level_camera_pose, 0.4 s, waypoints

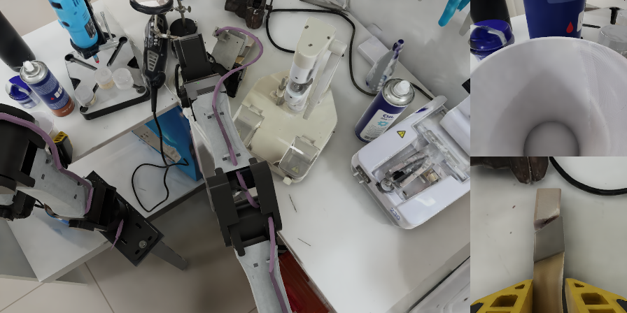R -4 808 516, 40 61 68, 88 -3 -48, 23. L -405 794 330, -1 38 92, 100 0 1, 60. Camera 829, 0 94 34, 100 0 0
R499702379540561568588497452023 L399699332499538592600500501060

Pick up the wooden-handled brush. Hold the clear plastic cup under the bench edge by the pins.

R496682370538559571588498453000 L399689332504539592600499496058
